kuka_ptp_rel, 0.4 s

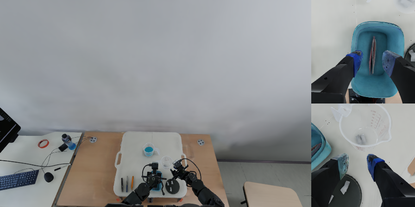R joints 27 46 -57 73 47 14 -11, 346 -141 111, 57 48 -67, 62 -78 -2, 24. L joints -16 -1 45 80 -13 41 60, 296 -8 103, 47 -5 -88, -8 -100 1, 28. Camera -88 14 1238, 70 -1 -72, 1 -100 3

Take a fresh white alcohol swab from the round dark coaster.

R: PTP_REL {A1 -8.13, A2 3.29, A3 1.21, A4 12.83, A5 3.13, A6 -16.75, A7 -5.10}
R: GRIP(24.4)
L: PTP_REL {A1 9.60, A2 -7.62, A3 -9.22, A4 12.49, A5 2.80, A6 -6.48, A7 4.70}
L: GRIP(28.4)
